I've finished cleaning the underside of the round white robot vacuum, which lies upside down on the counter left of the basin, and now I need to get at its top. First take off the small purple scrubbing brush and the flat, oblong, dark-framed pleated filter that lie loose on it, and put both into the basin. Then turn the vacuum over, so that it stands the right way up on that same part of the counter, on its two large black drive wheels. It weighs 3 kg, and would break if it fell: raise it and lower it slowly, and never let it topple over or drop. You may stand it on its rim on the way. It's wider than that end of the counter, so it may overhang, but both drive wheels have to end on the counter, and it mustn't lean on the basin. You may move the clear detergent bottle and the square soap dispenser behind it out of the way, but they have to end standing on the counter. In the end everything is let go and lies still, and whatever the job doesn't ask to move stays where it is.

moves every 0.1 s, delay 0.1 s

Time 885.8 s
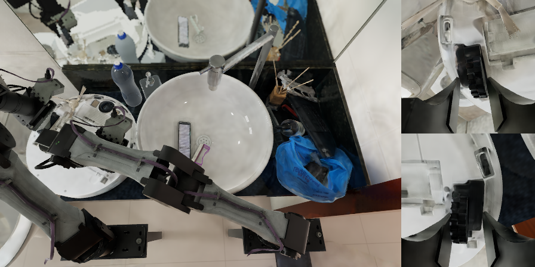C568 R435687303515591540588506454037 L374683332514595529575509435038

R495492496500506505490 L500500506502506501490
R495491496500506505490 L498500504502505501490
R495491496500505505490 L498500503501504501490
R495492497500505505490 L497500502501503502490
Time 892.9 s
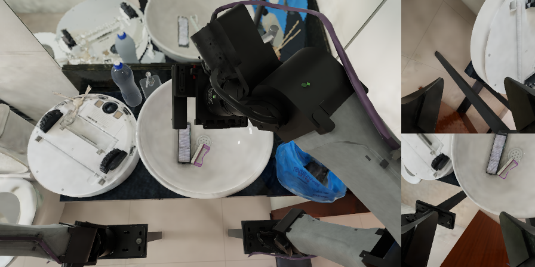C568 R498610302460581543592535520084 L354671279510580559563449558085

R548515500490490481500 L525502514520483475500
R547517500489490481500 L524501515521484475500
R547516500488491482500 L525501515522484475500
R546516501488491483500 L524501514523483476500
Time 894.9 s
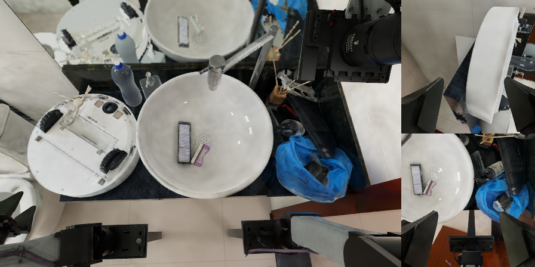C568 R555596318498582557600503499084 L365700271491535593507407536085

R515531494479492499500 L510488518528496492500
R511531494479491500500 L514483519526496489500
R508531494479490500500 L515477520524497487500
R508530494479491501500 L515477521523497485500
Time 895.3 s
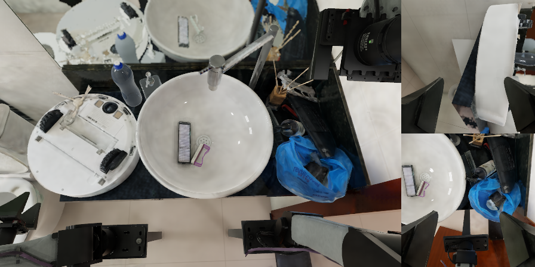C568 R561595318502582557600500497084 L366704273491525596514404526085

R507531494479491501500 L515478520522497484500
R507531494479491501500 L516477521521497483500
R507532495479491501500 L514478521520497482500
R507531495479491502500 L514478521520496482500
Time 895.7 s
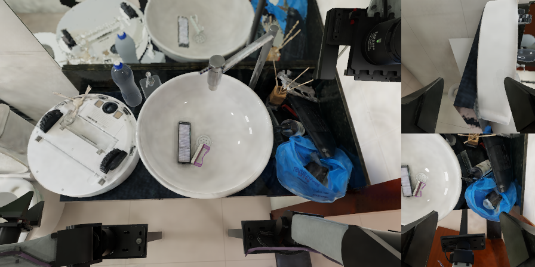C568 R563595318504582557600498496084 L368706274494521597515404522085

R505531495479491502500 L512477518519495482500
R502532495479491503500 L510475516518494482500
R500532495479490503500 L508474514517494482500
R499532495479491503500 L507474514517494482500
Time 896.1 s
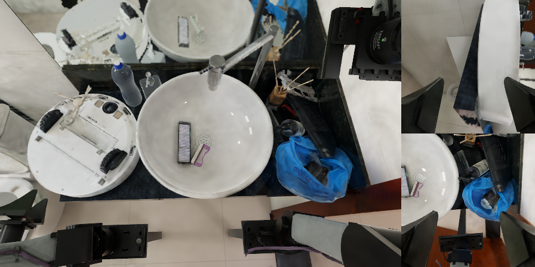C568 R565595318505582556600498495084 L370707276495519598515403520085

R499532495480491503500 L507474514517494482500
R499532495480491503500 L507474514517494482500
R499531495481491503500 L506475512516494483500
R499526494484493502500 L503476509514494485500
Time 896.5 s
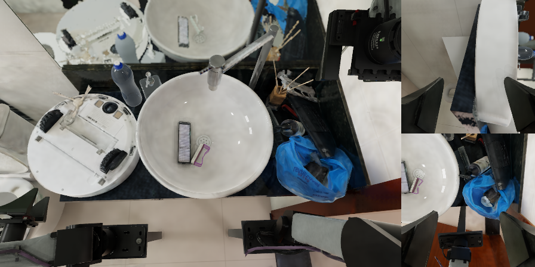C568 R565597318502585552600499498084 L371706278496516599512402516085

R499518494488494501500 L500477505511494488500
R499511493492496500500 L498479503509495490500
R500506494495498500500 L499483502507496492500
R500503497 L500486502505497493500
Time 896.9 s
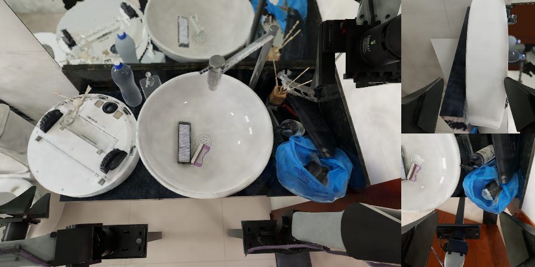C568 R565602317498590543600500504084 L371703279493509599505401509085

R501502499 L500491501503498495500
L501495501501499497500
L502497500
L502499500
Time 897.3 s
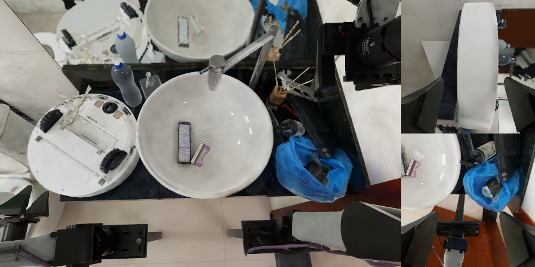C568 R565603317498591541600500505084 L371701279491505599499400505085

hold
L497500499499501503500
L497500499499501504500
L497500500499501503500
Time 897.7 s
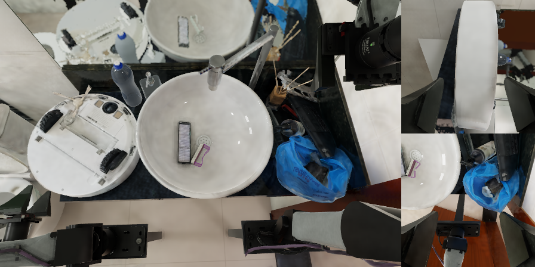C568 R565603317498591541600500505084 L372700280491505599496400505085

L498500500
hold
hold
L503499507499504501500
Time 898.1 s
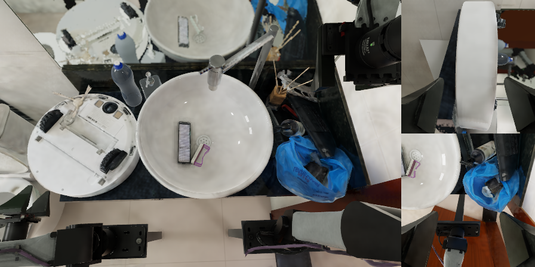C568 R565603317498591541600500505084 L372700279491505599498400505085

L507499515499507500500
L512499522499510500500
L515499524499511500500
L510499515499507500500
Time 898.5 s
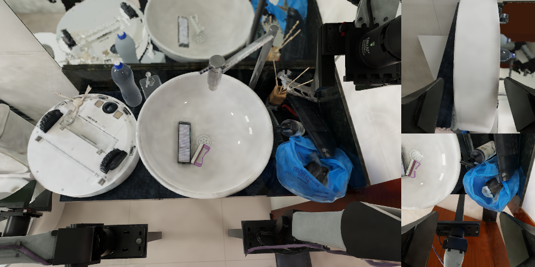C568 R565603317498591541600500505084 L374700285499505600499400505085

L508499512499506500500
L507499510499505500500
L507499509499505500500
L507499510499505500500
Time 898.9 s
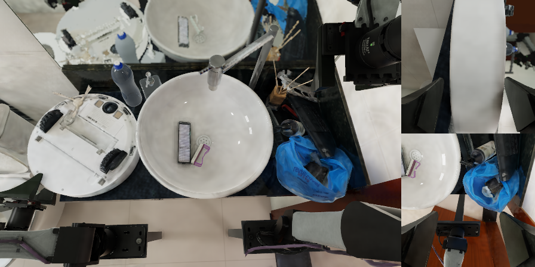C568 R565603317498591541600500505084 L377700289506505600500400505085

L507499509499504500500
L505499507499504500500
L504499505
L504499505500503500500
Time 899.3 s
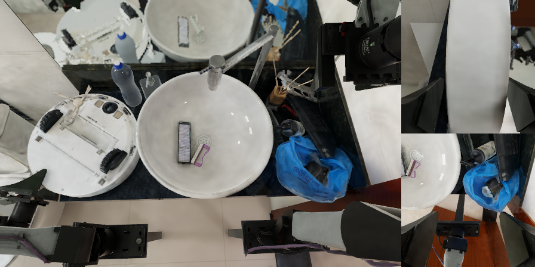C568 R565603317498591541600500505084 L380700292511505599499400505085

L504500505500503501500
L504499506500503500500
L504500504499502500460
L504501501499501499460
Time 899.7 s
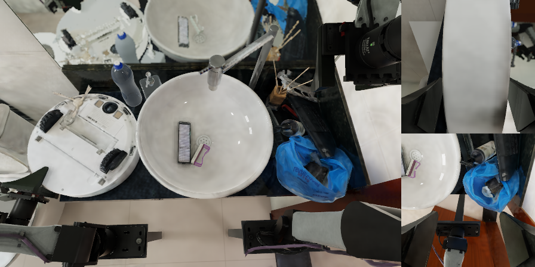C568 R565603317498591541600500504084 L381700294514505599501400505078

L502501499499500499460
L502501499499500499460
L502501499499500499460
L502501499499500499460
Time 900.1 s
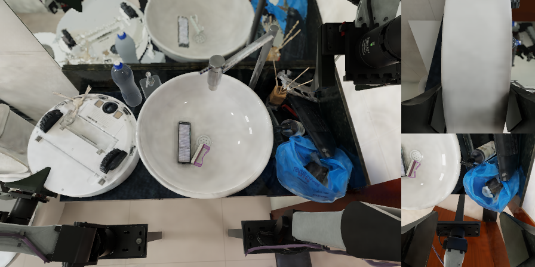C568 R565603317498591541600500504084 L381700295514505599501400505065

L502501499
L502501499
L502501499
L502501499
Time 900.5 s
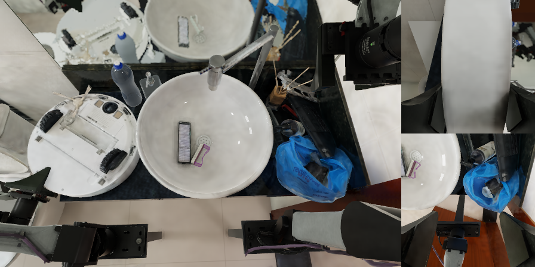C568 R565603317498591541600500504084 L381700295514505599501400505065

L502501499
L502501499
L502501500
L502501500
L502501500
hold
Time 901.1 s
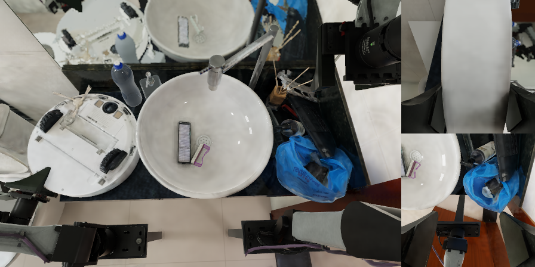C568 R565603317498591541600500504084 L381700295514505599501400505065

L500499499
L500498499499501501490
L501495499
L501493499498501501490
L501490498497501502490
L499487498497501503490
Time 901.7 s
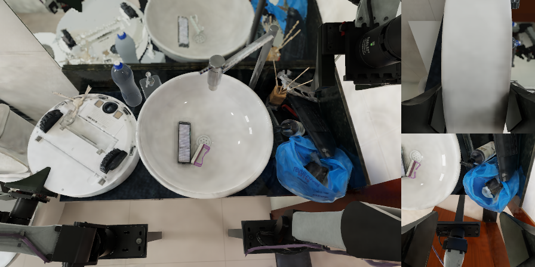C568 R565603317498591541600500504084 L381700294514505599501400505065

L496483497497501504490
L492481498497501505490
L490477495496501506490
L487474493496501507490
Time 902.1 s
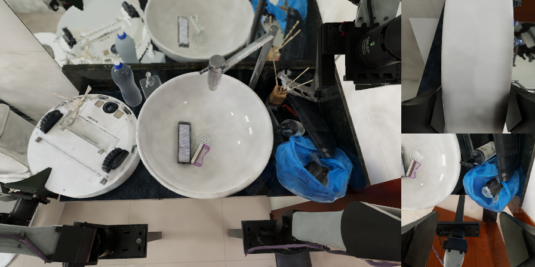C568 R565603317498591541600500504084 L383698293514508599502400508065

L484472490496501507490
L483471486496500507490
L481469484496499507490
L478466482496499508490
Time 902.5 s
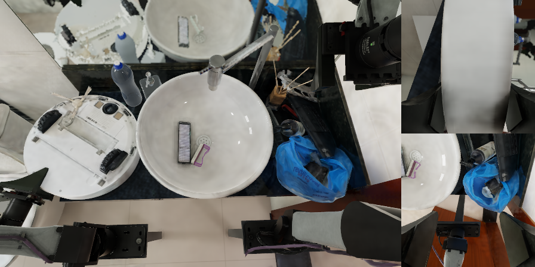C568 R565603317498591541600500504084 L382694292516513598505401512066

L477464483497499509490
L476463483497498510490
L475461483497498510490
L474459482497498510490
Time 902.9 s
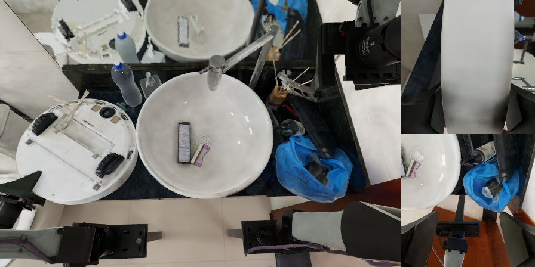C568 R565603317498591541600500504084 L380689287516519597510402518066

L474457480498497511490
L473456480498497511490
L472454480498497511490
L471452480498497512490
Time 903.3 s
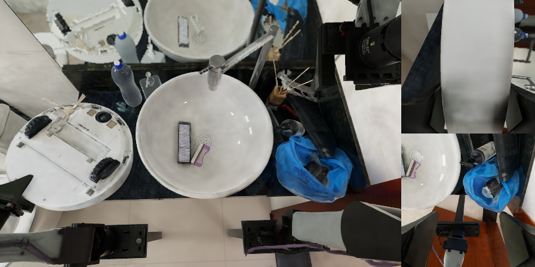C568 R565603317498591541600500504084 L377683283516526595515404523066

L471450481498496513490
L472449481498496514490
L472448483498496514490
L472447484499496515490
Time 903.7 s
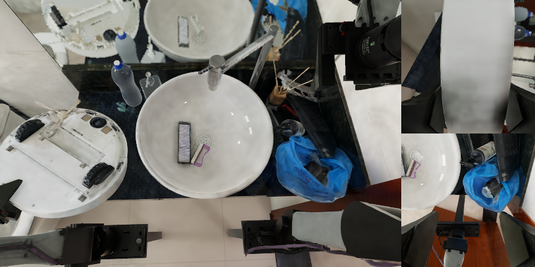C568 R565603317498591541600500504084 L375677278515533593521407530066

L472447485499496515490
L471447485499495516490
L471447485498495517490
L470446486498495518490
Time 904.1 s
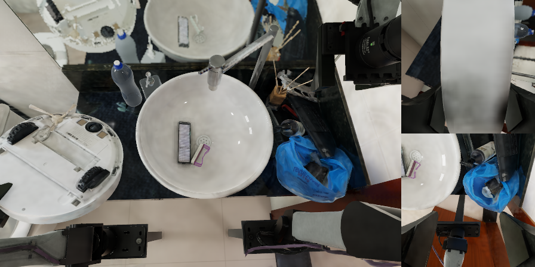C568 R565603317498591541600500504084 L373670274513541590525410537066

L470446486498496519490
L469446486498496520490
L470446488498496521490
L472446489497496522490
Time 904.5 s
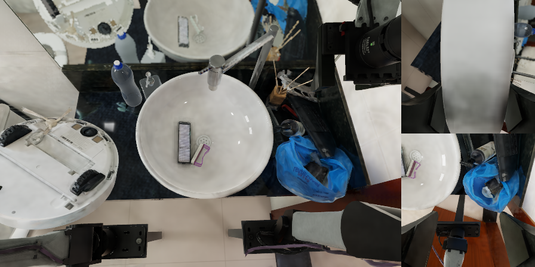C568 R565603317498591541600500504084 L372664270511548587529415543065

L474446492497496523490
L476447495497497524490
L479448499497497524490
L482450504498497525490
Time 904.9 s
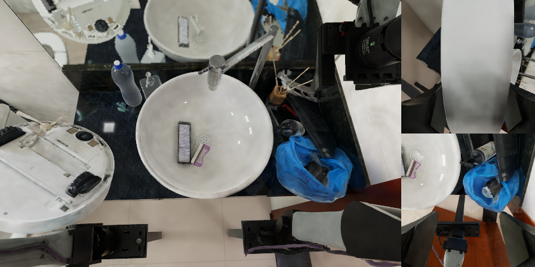C568 R565603317498591541600500504084 L371655268506557582534422552065

L487452508497498525490
L490455512498498525490
L490457514498499524490
L490459514497498524490
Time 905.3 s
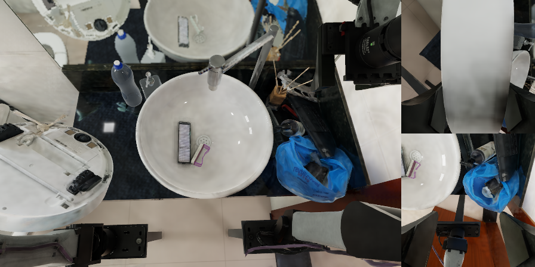C568 R565603317498591541600500504084 L375648270500565576541430559065

L490460515497498524490
L491461516496498524490
L492463518496498524490
L493465519496497524490
